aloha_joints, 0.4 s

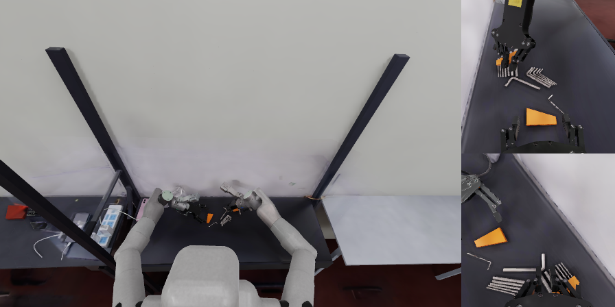R joints 55 24 -63 -67 33 46 31, 560 -48 49, 31 48 -82, 84 -55 0, 13. L joints -56 27 59 -42 -25 -7 -77, 507 85 48, -6 -82 -57, -100 7 0, 70. Camera -62 -34 1151, 70 -2 -72, 0 -100 3
[-0.970, 0.468, 1.027, -0.730, -0.429, -0.128, -1.341, 1.00, 0.963, 0.422, -1.100, -1.173, 0.573, 0.805, 0.543, 0.19]

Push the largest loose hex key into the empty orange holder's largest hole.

[-0.958, 0.438, 1.035, -0.691, -0.418, -0.152, -1.323, 1.00, 0.968, 0.358, -1.119, -1.079, 0.558, 0.761, 0.541, 0.17]
